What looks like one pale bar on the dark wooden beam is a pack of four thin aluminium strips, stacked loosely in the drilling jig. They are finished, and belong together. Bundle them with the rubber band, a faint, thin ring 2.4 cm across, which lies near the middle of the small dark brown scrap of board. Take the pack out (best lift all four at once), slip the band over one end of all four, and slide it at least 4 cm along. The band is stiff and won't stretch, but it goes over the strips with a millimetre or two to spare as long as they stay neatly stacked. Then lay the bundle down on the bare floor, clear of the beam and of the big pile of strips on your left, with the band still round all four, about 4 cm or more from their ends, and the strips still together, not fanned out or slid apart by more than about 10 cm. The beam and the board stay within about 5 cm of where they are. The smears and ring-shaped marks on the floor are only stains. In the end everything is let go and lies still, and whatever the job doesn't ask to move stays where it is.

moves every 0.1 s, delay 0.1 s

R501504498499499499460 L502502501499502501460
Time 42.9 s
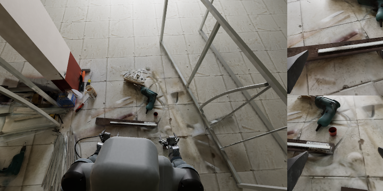C564 R541801317489557581599502512102e567727172 L439803322514558580598502481102e406727180

R501507496497498499460 L504504503499505501460
R503516492494496498460 L510507507498510503460
R506521490492494497460 L513512510497514504460
R509530485489492495472 L518515514496519505466e462514537
R510535482487491494484 L520519516495523507478
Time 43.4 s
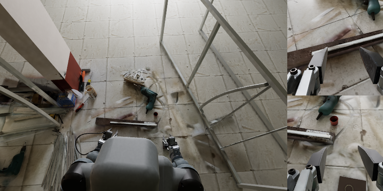C564 R541809313485565574598501519043e571727174 L444807324524562575594506465041e398730188

R510538481486490494500 L523520519494525508492
R509538481486490494500 L523521520494526508500
R509538481486490494500 L523520520495526508500
R508538481486490494500e530505528 L521521520494525508500
R508533484488491495500e528504528 L523521519494525508500
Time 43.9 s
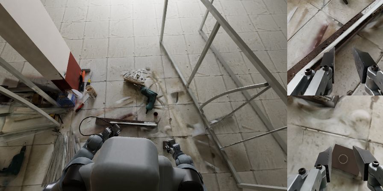C564 R546828303481583552593499536034e583729183 L456817332544573551567511427027e381737217

R506527487490492496500 L521521521495526508500
R503519491493495498500 L521522520494526508500
R503512495496497498500 L520522522494525508500
R502506497 L521521522494525508500
R500502499e510497507 L522520520494524507500
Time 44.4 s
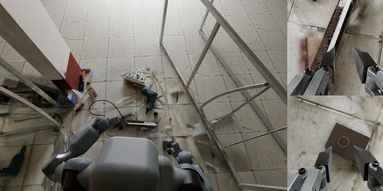C564 R548838298481590539589499545034e591730191 L468828340550584520525508404027e380742252

Re511495508 L517517518495520506500
L513515515496516506500
L508511510498511504500
L506507507499507502500
Re507497505 L501505503499503502500
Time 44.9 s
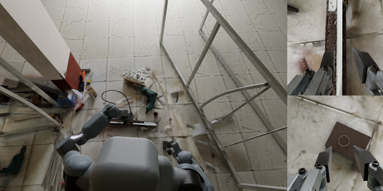C564 R548839297481590538589499545034e594730193 L476835346546589500495502400027e391744276

Re507497505 L501501501
hold
hold
hold
R500504501 L501505500
R500507503 L500510501
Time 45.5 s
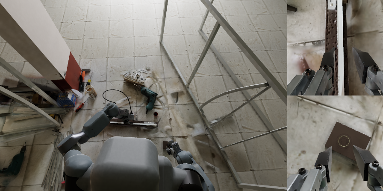C564 R548839297481590539589499545034e595729195 L476836347545589498494501400027e392744278

R500512506 L501519501
R498515508e503508514 L500523502500499500500
R499513506e505505514 L500519500
R501512505 L499517499
R500512504 L500515500
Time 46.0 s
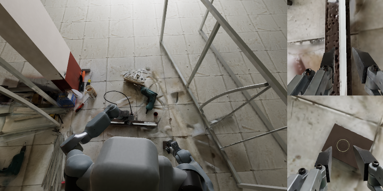C564 R547844300481590539589499545034e596732199 L476843347545589499494502400027e395746278

R499511504 L500514499
R499508503e504502510 L500510499
R500507502e507500510 L500508499
R501507501 L501508499
R500507500 L501508499
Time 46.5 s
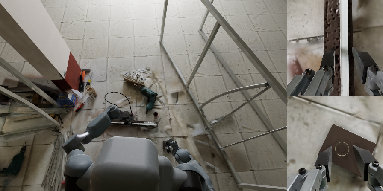C564 R547849302481590539589499545034e596734203 L476848347545589499494502400027e397747279

R500506500 L501506499
R500505500 L500504499
R500504500e507498508 L501503499
R500502500e509497509 L501502499
R501501500 L501501499500500499474
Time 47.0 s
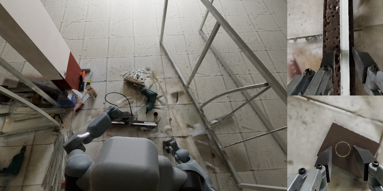C564 R547851302481590539589499545034e597734204 L476850347544590499494501400027e398747279

L501501499500500499474
L500501500500499500484
L500501500500499500490
L500501500500500500490
L500501500500500500490
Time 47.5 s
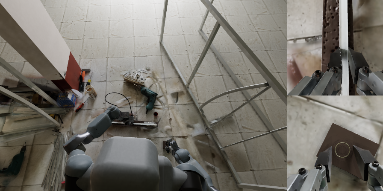C564 R547851302481590539589499545034e598734206 L476850347545589499494501400012e398747279

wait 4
R500502499
R500502499
R500502499
R500502499
R501502499
R501502499
R500502499
R500502499
R501502499
R501502499
R501502499
R501502498
R501502498
R501502499
R501502499
R501501498
hold
R501501499500500500495
R501501499500500500495
R501501498499500500495
R500501498499500500495
R500501498499500500495
R500501498499500500495
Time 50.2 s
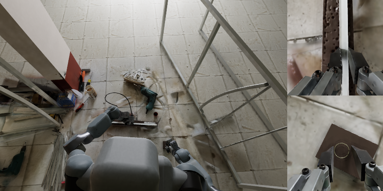C564 R547851303481590539589499545028e598734206 L476850347545589499494501400012e398747279

R500501498500500500495
R500501498500500500495
R499501497499500500495
R500501498499500500495
R500501498500500500495
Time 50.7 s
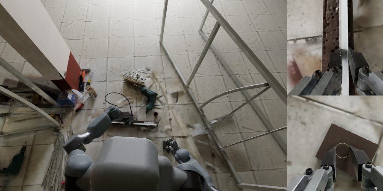C564 R547851303481590539589499545022e598734206 L476850347545589499494501400012e398747279

R500501498500500500495
R500501498500500500508
hold
hold
hold
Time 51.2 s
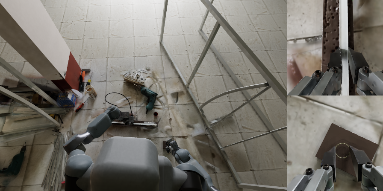C564 R547851302481590539589499545022e599733206 L476850347545589499494501400012e398747279

R500499499 L500498500
R500497499 L500495500
R499489499498502502500 L500488500
R499482500498504504500 L500482500
R498471507498507507500e514486501 L500474501
R498466508496510511500e517483503 L501470500
R497462511495512513500 L501469499
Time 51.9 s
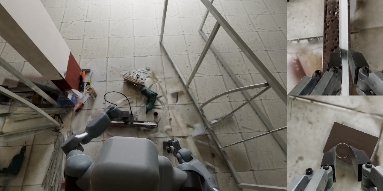C564 R547845300477591534592510537022e601730205 L476843347544590499495501400012e395746278

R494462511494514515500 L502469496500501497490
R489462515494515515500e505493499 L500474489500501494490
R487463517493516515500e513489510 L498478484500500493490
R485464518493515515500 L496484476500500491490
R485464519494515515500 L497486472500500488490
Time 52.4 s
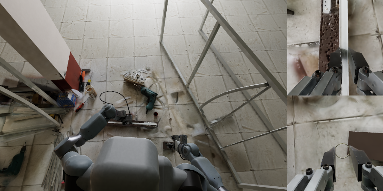C564 R542829302460587528592539507022e606725205 L475832342552586498495501400010e387743272

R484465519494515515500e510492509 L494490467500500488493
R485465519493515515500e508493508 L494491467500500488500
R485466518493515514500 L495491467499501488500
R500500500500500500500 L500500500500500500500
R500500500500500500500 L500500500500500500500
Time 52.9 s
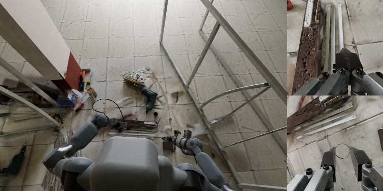C564 R535815308447580528578559480022e608723207 L473829328566575497495500400000e379741258

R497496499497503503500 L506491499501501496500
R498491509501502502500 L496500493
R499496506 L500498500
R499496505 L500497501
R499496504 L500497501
